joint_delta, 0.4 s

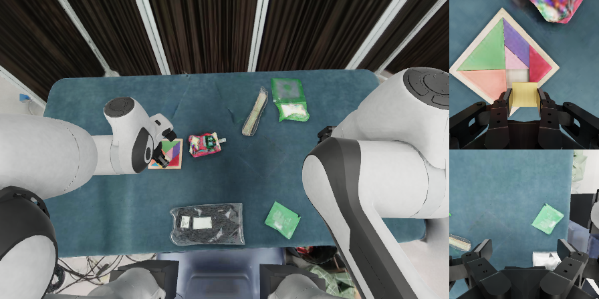R joints 1 -41 0 -154 1 113 44, 328 -239 300, 0 1 -100, -100 -4 0, 85. L joints -2 9 -2 -150 -7 155 2, 418 217 47, -6 -5 -100, -69 -72 8, 31. Camera 160 -13 851, 36 1 -93, 4 -100 1

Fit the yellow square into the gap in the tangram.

L506519494516478504507469
